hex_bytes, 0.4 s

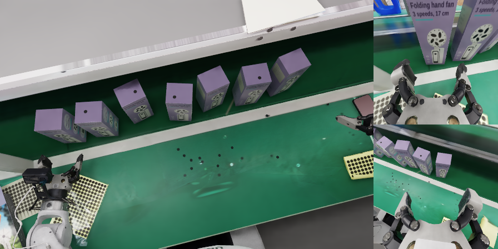R 414 612 212, -47 59 66, 81 0 58, 120. L -400 848 112, -5 19 98, 100 0 5, 103. Camera 921, 0 97 25, 100 0 0

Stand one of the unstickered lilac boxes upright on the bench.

80080080080080080000078A7FB88380681880425E
